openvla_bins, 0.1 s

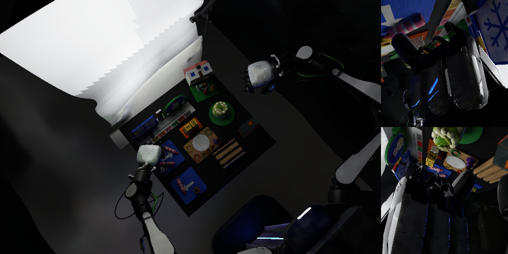R 270 -140 1322, -3 81 58, 100 5 -2, 25, tips 40 97 67, 43 46 72, 23 74 5, 38 72 -9, 49 71 -26. L -111 144 1363, 74 14 66, -6 -96 28, 22, tips 34 -97 74, 34 -47 75, 17 -76 7, 31 -76 -4, 42 -79 -24. Camera 1392, 0 -28 -96

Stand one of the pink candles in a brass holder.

128 128 128 128 128 128 77 128 128 128 128 128 128 128 128 128 128 128 128 128 128 128 128 128 128 128 128 128 74 128 128 128 128 128 128 128 128 128 128 128 128 128 128 128
